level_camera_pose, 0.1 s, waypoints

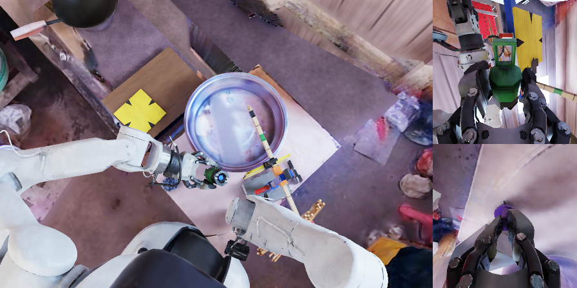R 81 1149 26, 0 100 1, -94 0 33, 8. L -4 956 133, 85 48 -20, 31 -15 94, 43. Camera 1176, 0 97 23, 100 0 0
R520787257500600501406500533008 L499739283585548480531485594043

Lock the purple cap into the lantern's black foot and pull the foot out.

R520784256500600500406500533000 L499739283585549479531485594000
